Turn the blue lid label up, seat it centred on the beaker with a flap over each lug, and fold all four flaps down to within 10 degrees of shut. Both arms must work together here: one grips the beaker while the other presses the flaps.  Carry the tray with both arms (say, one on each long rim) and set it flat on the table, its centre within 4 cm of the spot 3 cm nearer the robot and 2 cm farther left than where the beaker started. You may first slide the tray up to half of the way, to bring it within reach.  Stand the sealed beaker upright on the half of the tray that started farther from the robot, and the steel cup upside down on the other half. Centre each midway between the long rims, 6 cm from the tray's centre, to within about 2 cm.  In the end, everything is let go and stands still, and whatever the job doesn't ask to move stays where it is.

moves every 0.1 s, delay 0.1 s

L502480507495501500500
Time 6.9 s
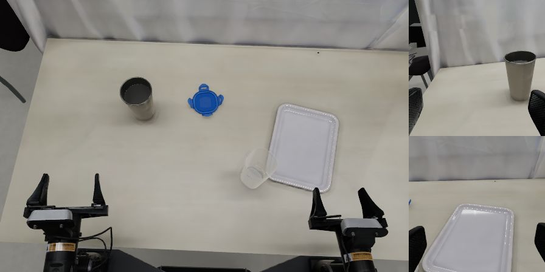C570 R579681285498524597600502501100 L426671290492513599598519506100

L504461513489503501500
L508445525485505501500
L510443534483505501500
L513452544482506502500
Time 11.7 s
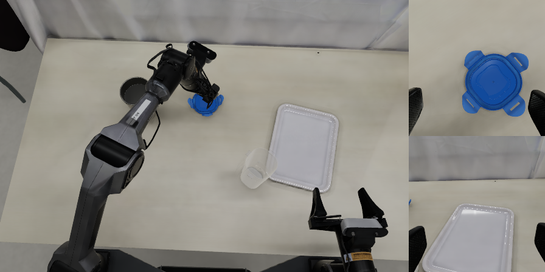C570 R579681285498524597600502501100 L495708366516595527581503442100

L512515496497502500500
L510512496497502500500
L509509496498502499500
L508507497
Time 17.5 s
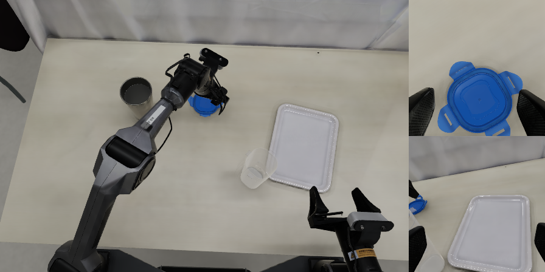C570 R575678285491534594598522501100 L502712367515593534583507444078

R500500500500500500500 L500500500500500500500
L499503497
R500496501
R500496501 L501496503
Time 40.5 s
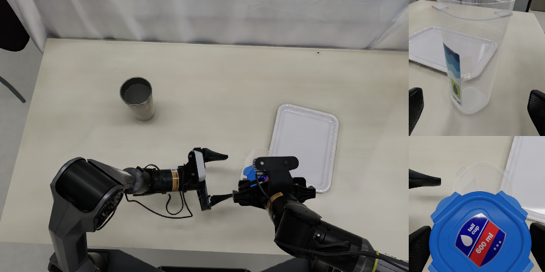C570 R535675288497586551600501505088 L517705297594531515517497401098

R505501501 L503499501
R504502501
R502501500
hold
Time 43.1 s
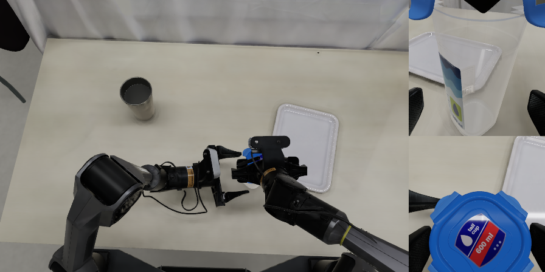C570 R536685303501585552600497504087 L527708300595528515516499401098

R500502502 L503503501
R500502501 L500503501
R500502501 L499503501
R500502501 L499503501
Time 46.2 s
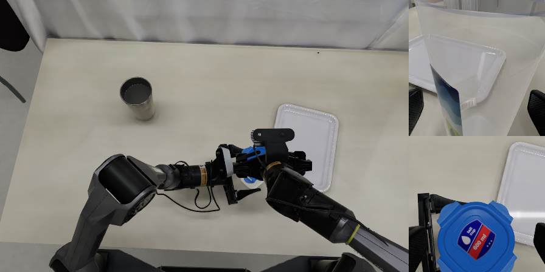C570 R537677304501585552600497503098 L535710302595527515516499401085

R498495499 L501500498500500500470
R499496499 L501500498500500500483
L501500499500500500483
L500500499500500500483
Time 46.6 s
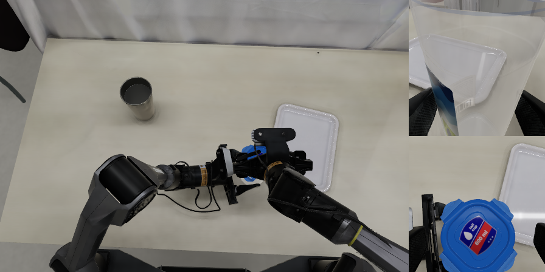C570 R536676304500585553600498503098 L535710302595527516516499401073

L500491499
L500482499
R498500498498503503500 L497483499501501501490
R496501496497507506500 L494484498503502501490
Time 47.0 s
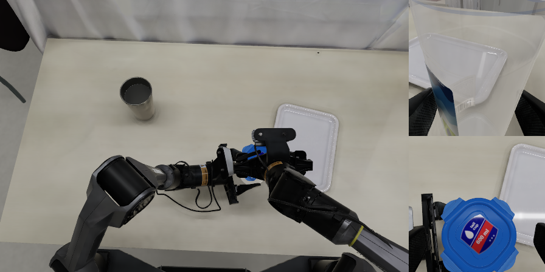C570 R536676303500585552600499503098 L535708303595528517517499402073

R494501493495512511500 L489488496505502502490
R492501491493517514500 L485491496507502504490
R491500490492519515500 L482491498509502504490
R490500489491520515500 L481490499510503505490
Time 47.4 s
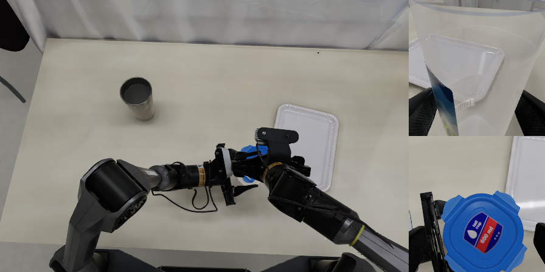C570 R534676301497588548599509491098 L532707301594531516516503401073

R490500489490520515500 L482490498510503505490
R489501489490520514500 L482490497510503505490
R489501488490519514500 L482492497510503505490
R489501488489520513500 L481492497510503505490
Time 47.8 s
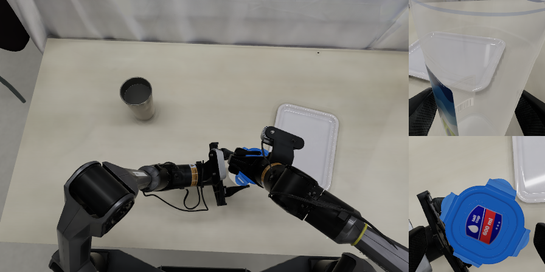C570 R530674297490591540591525467098 L526705301592536517512514402073

R489502489489519512500 L482493497509503505490
R490501490490517511500 L484493496508503504490
R491503492491514508500 L487493497507503503490
R495504496494509505500 L492494498505502501490
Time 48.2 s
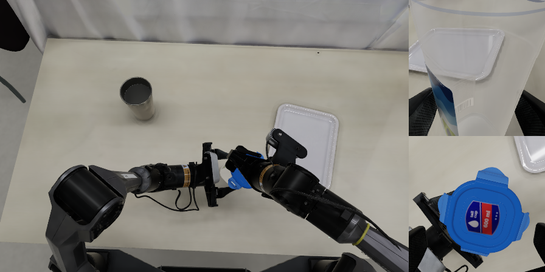C570 R526673293484593534579532448098 L521705300590540517509522403073

R496504497495508504500 L492494498505502501490
R495504496494509504500 L492494497505502501490
R494503496493511505500 L490494497505502502490
R494502495493511505500 L490494497505502502490
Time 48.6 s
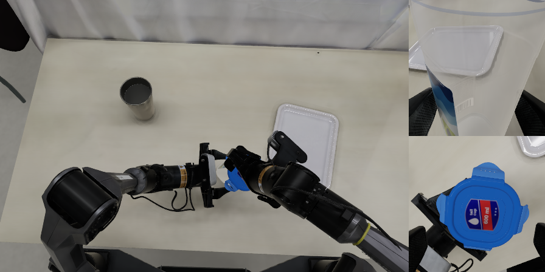C570 R525673291482593531574534442098 L519704300589541518508525403073

R496504497494508503500 L492495498504502501490
R498505499496505501500 L495495498503502500490
R499506501498503499500 L497495499
R500506502498502499500 L498495499
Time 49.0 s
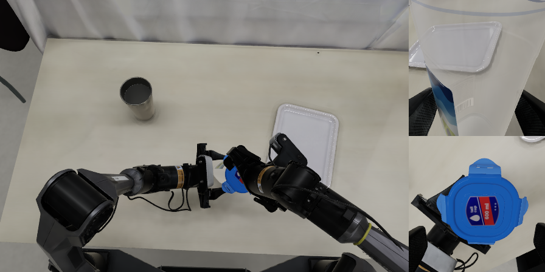C570 R523672290479594529568535436098 L517704299589543518506527404073

R500506502 L498495499
R500505502 L498495499
R501505501 L499495499
R501503501 L500496499
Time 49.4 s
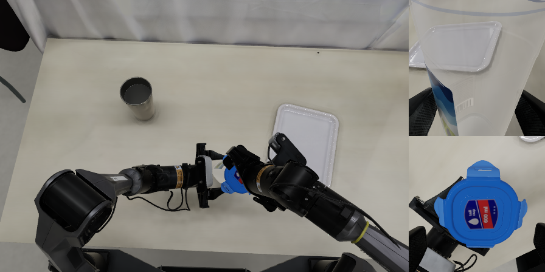C570 R523673290480594528568534435098 L517704299589543518505528404073

L501497499
L501498500
hold
hold
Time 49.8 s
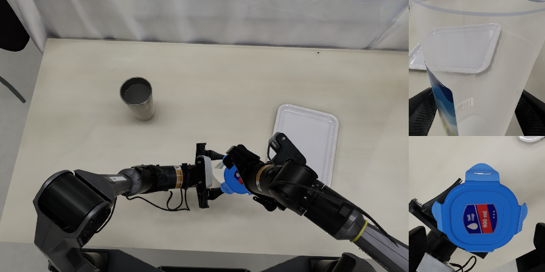C570 R523673291480594528568533434098 L517703299589542517505529404073

hold
R501506501500504501500
R502511502501507503500
R502510502501506502500
R501505503502503502500
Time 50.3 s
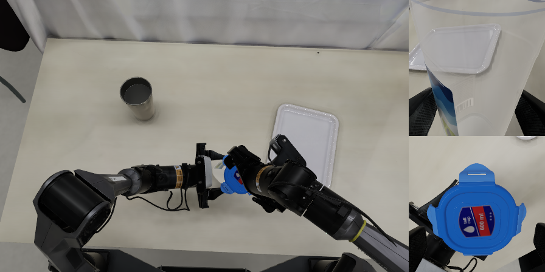C570 R524676290481594527563533429098 L517703299589542517505529404073

R499507505
R498511507
R497514508
R498511507
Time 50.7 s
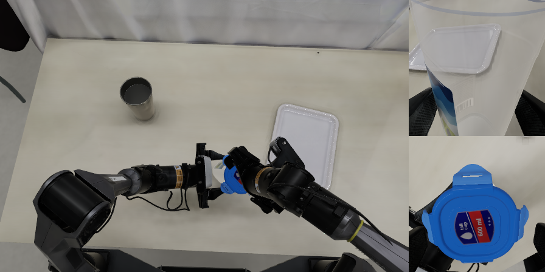C570 R523679291480594528562534429098 L517703299589542517505529404073

R499510506
R499509506
R499510505
R500510505
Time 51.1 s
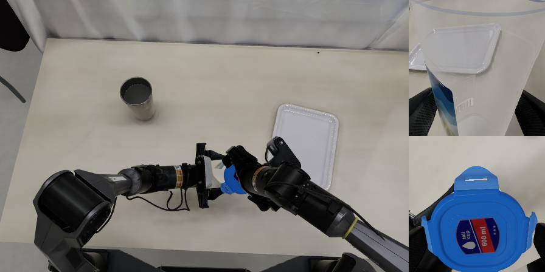C570 R522681292479594529562535430098 L517703299589542517505529404073

R500510504
R500511504
R500510504
R501508503 L501498499
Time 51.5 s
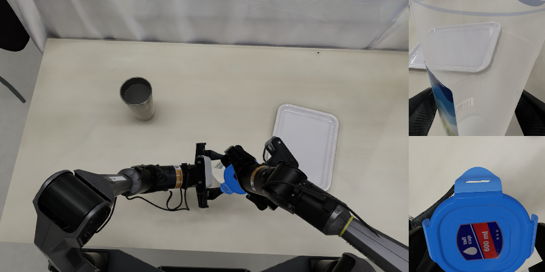C570 R522683293479593529562536430098 L516704300589543518505530405073

R502507502 L502497499
R502506502 L502497499
R502506502 L501497499
R502506502500499498471 L501497499
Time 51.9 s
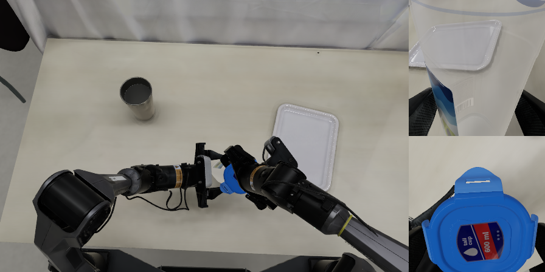C570 R521683293479593529561536430098 L516704300588543518505530405073

R502505501500499498472 L501497499
R502504501500499498480 L502497499
R503504500500500498480 L502497499
R502504500500500498480 L502497499
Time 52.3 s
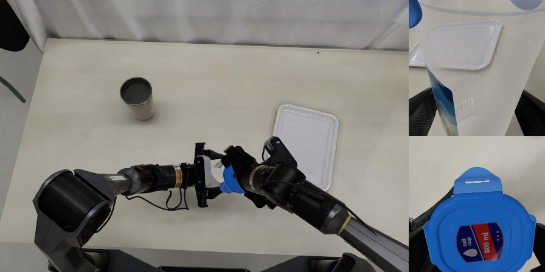C570 R521684294478593529561536430091 L516704300588543518505530405073

R502504500 L501497499
R502504500 L501497499
R502504500 L501497499
R502504500 L501497499
R502504500 L501497499
R502503500 L501498499
R502504500 L501498499
R502504500 L501498499
R502504500500499498514 L501498499
R503503501500499498509 L501498499
R503503501500499498507 L501498500
L496508503501499505490
